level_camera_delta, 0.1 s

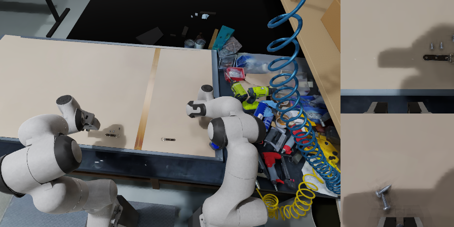R 229 1130 742, 0 100 2, 97 0 23, 7. L -475 1001 544, 0 100 0, 100 0 -10, 19. Camera 1154, 2 83 55, 100 -2 0

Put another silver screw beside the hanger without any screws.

R443474462498510500499 L500500500500500500501
